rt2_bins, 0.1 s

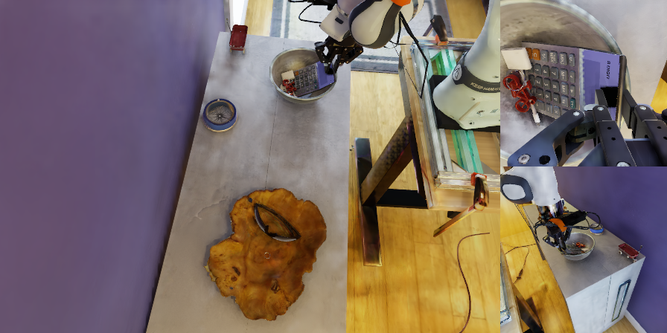R 350 -82 91, 7 1 -100, -99 -11 -7, 20. Camera 531 664 899, 3 -45 -89, -100 -8 0

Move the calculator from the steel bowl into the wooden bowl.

0 129 129 133 129 129 128 254
